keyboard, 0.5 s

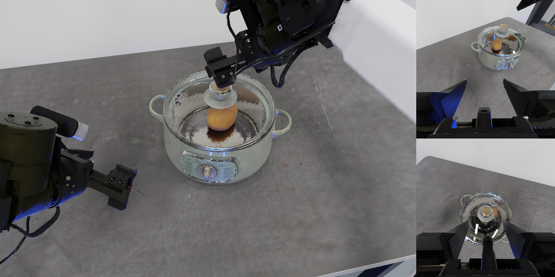R 48 345 449, -31 78 54, 87 0 50, 74. L -158 418 298, 32 65 69, 91 -1 -42, 83. Camera 612, 0 76 64, 100 0 0

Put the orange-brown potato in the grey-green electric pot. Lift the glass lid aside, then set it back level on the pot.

esc
